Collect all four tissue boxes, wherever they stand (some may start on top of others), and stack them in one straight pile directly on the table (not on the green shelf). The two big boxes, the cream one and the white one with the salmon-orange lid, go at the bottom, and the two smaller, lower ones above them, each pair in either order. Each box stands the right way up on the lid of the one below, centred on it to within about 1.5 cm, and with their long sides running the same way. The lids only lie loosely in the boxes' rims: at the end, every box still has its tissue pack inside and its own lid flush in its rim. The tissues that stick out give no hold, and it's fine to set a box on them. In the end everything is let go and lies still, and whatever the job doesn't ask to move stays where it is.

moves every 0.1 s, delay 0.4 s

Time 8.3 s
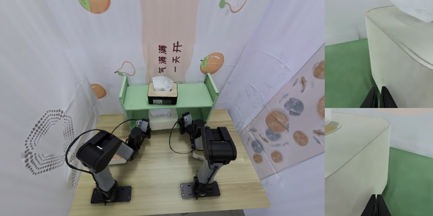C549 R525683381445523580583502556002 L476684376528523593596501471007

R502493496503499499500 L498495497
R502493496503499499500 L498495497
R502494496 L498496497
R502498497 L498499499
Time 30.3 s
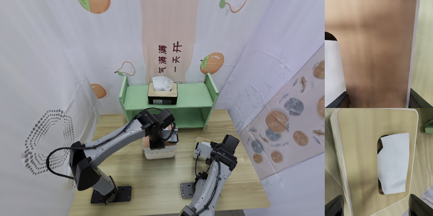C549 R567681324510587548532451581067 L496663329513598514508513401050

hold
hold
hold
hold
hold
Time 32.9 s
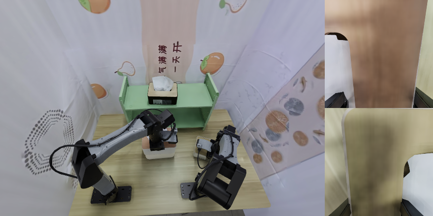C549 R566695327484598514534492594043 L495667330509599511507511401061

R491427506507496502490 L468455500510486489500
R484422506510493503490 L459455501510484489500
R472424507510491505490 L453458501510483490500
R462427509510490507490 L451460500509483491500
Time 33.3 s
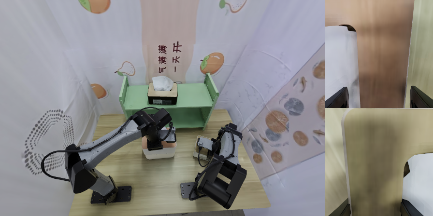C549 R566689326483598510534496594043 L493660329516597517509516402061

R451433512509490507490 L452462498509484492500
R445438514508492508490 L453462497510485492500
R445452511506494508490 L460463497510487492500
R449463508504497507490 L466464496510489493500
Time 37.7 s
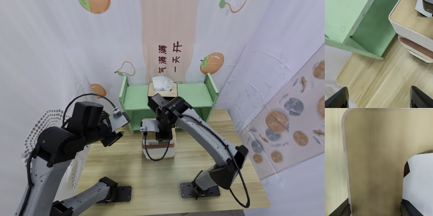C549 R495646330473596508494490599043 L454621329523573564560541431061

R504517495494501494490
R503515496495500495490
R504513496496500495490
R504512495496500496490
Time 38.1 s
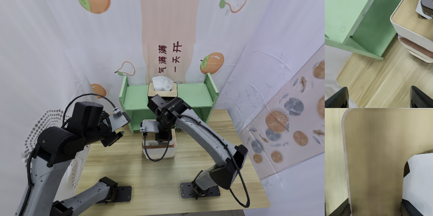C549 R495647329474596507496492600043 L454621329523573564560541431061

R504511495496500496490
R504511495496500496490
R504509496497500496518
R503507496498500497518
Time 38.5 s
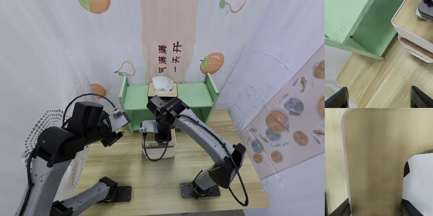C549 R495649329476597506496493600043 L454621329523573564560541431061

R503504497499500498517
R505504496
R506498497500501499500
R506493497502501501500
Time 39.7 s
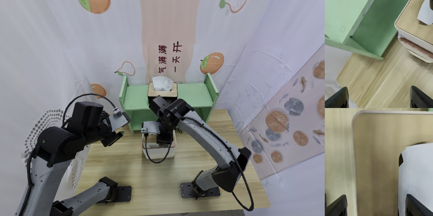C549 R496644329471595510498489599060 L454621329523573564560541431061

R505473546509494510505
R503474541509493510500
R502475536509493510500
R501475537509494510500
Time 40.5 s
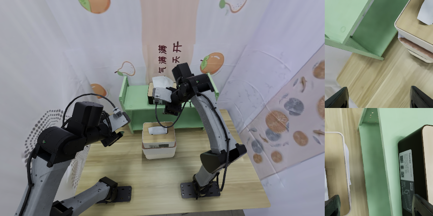C549 R502621359449580532508467594074 L454621329523573564560541431061

R498490520506497506500
R499492519506497505500
R499493518505498504500
R500494516505498504500
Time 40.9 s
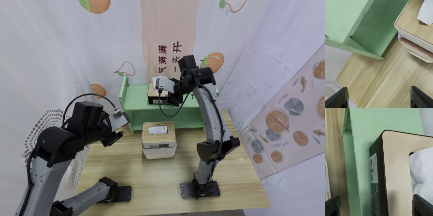C549 R503617369443574536509462592074 L454621329523573564560541431061

R500494515505498504500
R501494514505498504500
R500495515504498503500
R500497514504499503500
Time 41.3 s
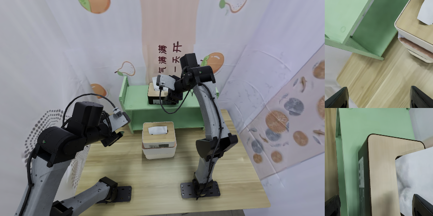C549 R503615374439570538510460591074 L454621329523573564560541431061

R500497511503499502500
R501497507503499502500
R501498505
R501498505
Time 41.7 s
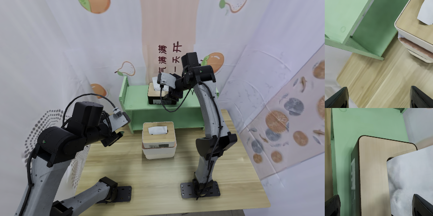C549 R503614376437568539510458590074 L454621329523573564560541431061

R501499504
R501499503
R501500502
hold
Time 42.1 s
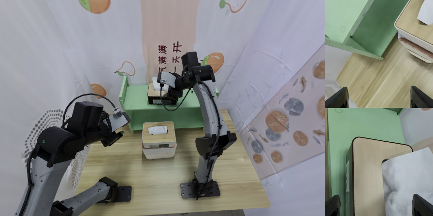C549 R502614378436566540511456589074 L454621329523573564560541431061

hold
R500502501
R500502501
hold
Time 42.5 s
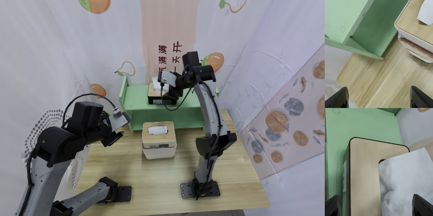C549 R503613379436565541511455589074 L454621329523573564560541431061

hold
hold
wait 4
R503511497496500499500
R506523495493500498500
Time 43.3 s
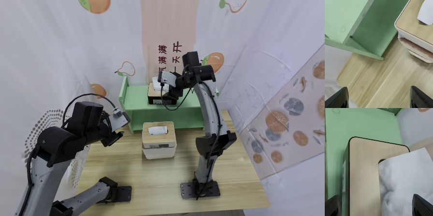C549 R503614379435565540510455589074 L454621329523573564560541431061

R503526496492499498500
R500518496495498498500
R494505497
R491505499500497500500
R489507500499496500500
R487505501499496500500
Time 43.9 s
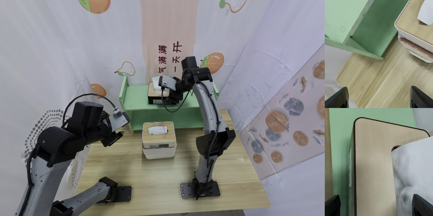C549 R504623379437570534509464593074 L454621329523573564560541431061

R484508503498496500500
R484509503498496500500
R487505501498497500500
R490504499498497500500
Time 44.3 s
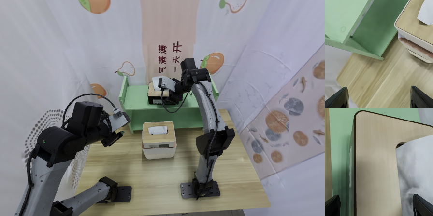C549 R503626380437571532508466594074 L454621329523573564560541431061

R492504498497498499460
R494504496497498499460
R495505495496499499460
R497505496497499498460
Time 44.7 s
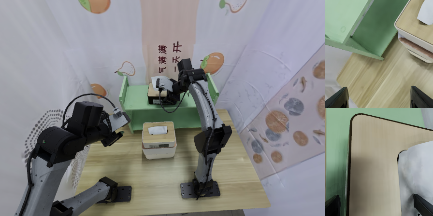C549 R500627381436571530506466594074 L454621329523573564560541431061

R497501495497499498460
R497497493497499498460
R498490488
R499484483
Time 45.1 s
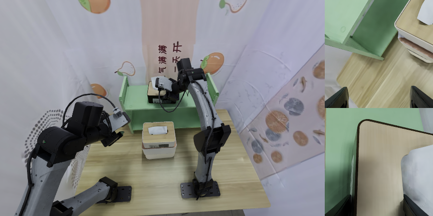C549 R499627382435570530505465594050 L454621329523573564560541431061

R500484470
R501485460
R502485451
R502484443
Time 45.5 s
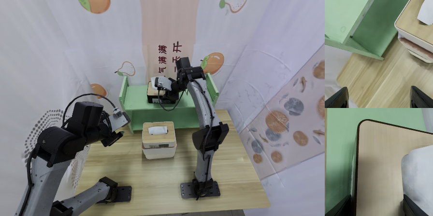C549 R499627381436572527504468595050 L454621329523573564560541431061

R502484444
R503484449504502502490
R503483453505502502490
R504483455506502502490
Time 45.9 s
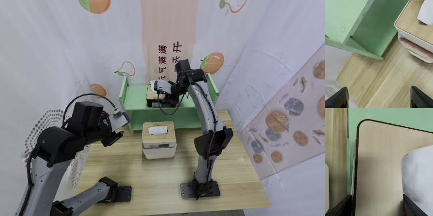C549 R499627374437573525503470595049 L454621329523573564560541431061

R500483454507500503490
R498483454509499505490
R498482463509499505490
R496487469510499506490
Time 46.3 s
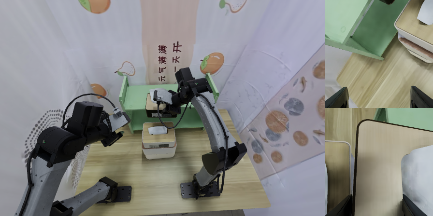C549 R499627356438575522501473596048 L454621329523573564560541431061

R493490476511500507490
R492492479513500507490
R492484487514500508490
R493479495516501509490
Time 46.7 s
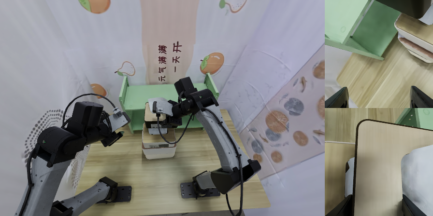C549 R498628341437575519498474597047 L454621329523573564560541431061

R493479500516502509490
R494482500515502509490
R494481500514501509490
R495478501515501509490
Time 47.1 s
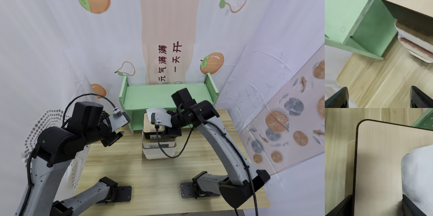C549 R497633331438577516495476597047 L454621329523573564560541431061

R494477502515501509490
R494479501514501509490
R495481501513501509490
R495481502512501508490
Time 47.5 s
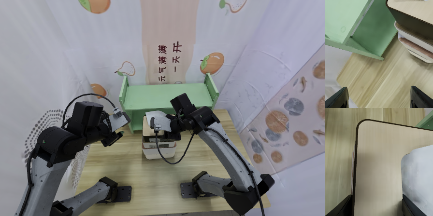C549 R496636328437576517495475597047 L454621329523573564560541431061

R495482503510501507490
R496482504509501507490
R496482505508501507490
R496482505508501507490
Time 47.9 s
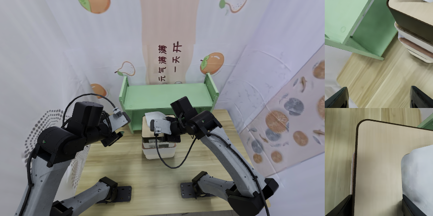C549 R496635327436574520495470595047 L454621329523573564560541431061

R496482505508501507490
R497482505508501507490
R497483505508501506490
R496485505507500505490
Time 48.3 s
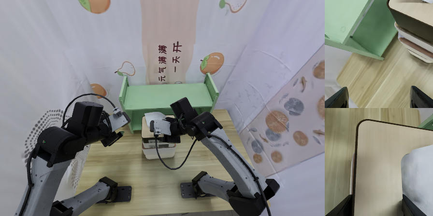C549 R496635327436574521495469595047 L454621329523573564560541431061

R497489505505500504490
R497494504503500502490
R498496502
R499497501
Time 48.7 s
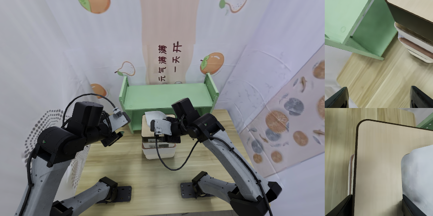C549 R496633327433571524498466594047 L454621329523573564560541431061

hold
hold
R502498500496500497490
R504497500492501494490
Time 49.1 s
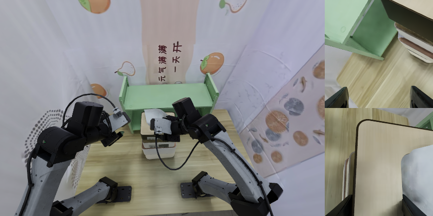C549 R495631328432568526499463593047 L454621329523573564560541431061

R504503500491501493490
R505514497490500493490
R506522494490500493490
R506524494490500493490
R505521495491500494490
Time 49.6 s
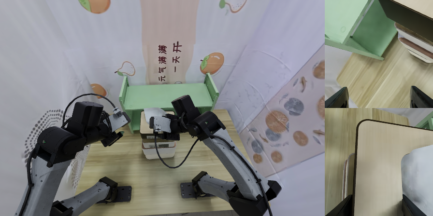C549 R494629329432569525498464593047 L454621329523573564560541431061

R505520496492500494490
R505517496493500495490
R505515496494500496490
R505515496494500496490
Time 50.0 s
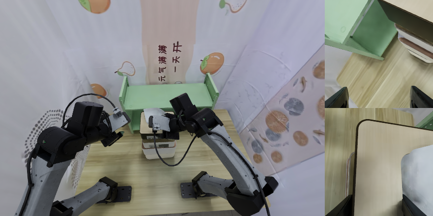C549 R494631329434572523497468595047 L454621329523573564560541431061

R505515496494500496490
R504513496495500496518
R503509496496500497518
R503504497498500499516
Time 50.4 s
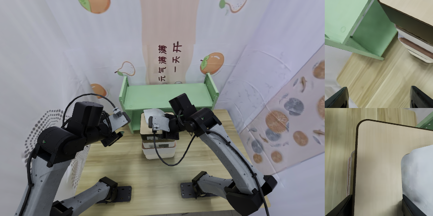C549 R494632329435573521497469595047 L454621329523573564560541431061

R504504495
R508501495499501500500
R511497494501502500500
R517489492504505502500
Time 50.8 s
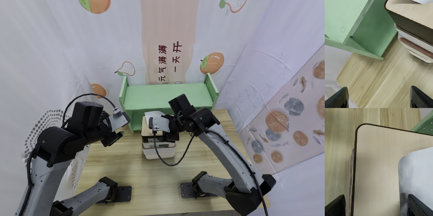C549 R495634329437575520497472596064 L454621329523573564560541431061

R521483491506506504500
R523475496507510505500
R523470502506513506500
R525465509505515506500
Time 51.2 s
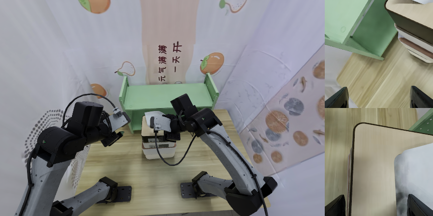C549 R496633329436573522498470595064 L454621329523573564560541431061

R531463515504517506500
R535465517504517506500
R534469518503515506500
R527475516503513505500
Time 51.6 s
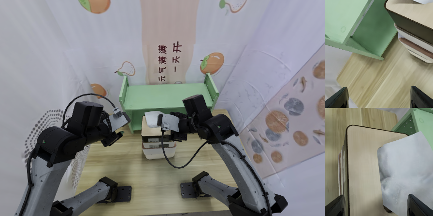C549 R503623329433565537510459591064 L454621329523573564560541431061

R521477514503512506500
R510489508500507504500
R504496504498504503500
R501500501497502502500
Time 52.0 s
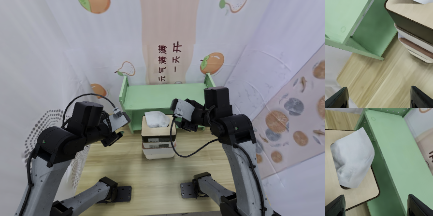C549 R515608337438553558533450580064 L454621329523573564560541431061

R501502501497502502500
R501502501497502501500
R501502501497502501500
R501502500497502501500
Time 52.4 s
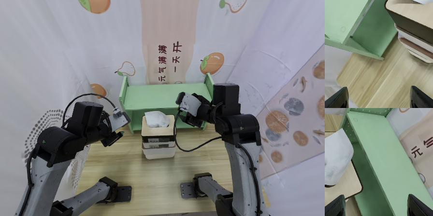C549 R519603339441549564539448576064 L454621329523573564560541431061

R501502500
R501502499
R501502499
R501502499
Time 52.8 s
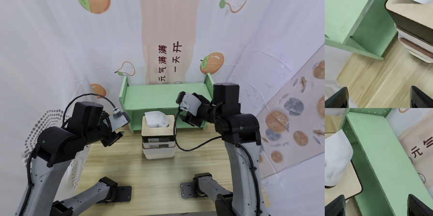C549 R519603339441549564540449576064 L454621329523573564560541431061

R501503499
R501502499
R501502500
R501502501
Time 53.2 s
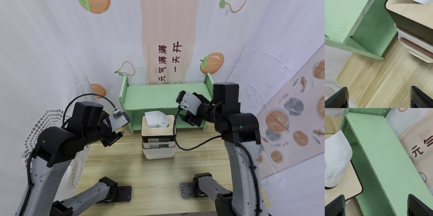C549 R519603340441549564541450576064 L454621329523573564560541431061

hold
hold
hold
hold
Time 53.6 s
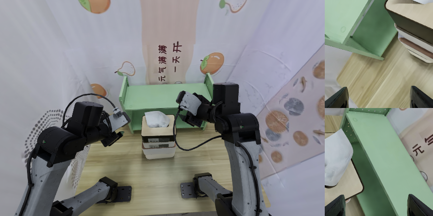C549 R519603340441550564541451576064 L454621329523573564560541431061

hold
hold
hold
hold
